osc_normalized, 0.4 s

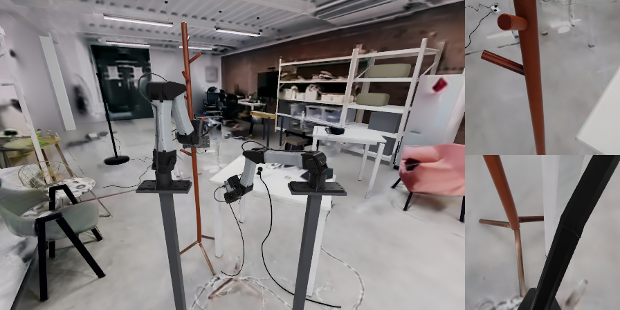R 418 76 679, 60 43 -67, 57 -82 -2, 4. L 377 250 1080, 92 21 -32, 21 -98 -3, 98. Camera -741 4 1407, 94 3 -34, 3 -100 0

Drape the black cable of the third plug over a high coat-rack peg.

[-0.035, 0.021, 0.202, 0.139, 0.146, -0.041, 1.00, -0.075, -0.050, -0.262, -0.023, 0.076, -0.021, -1.00]
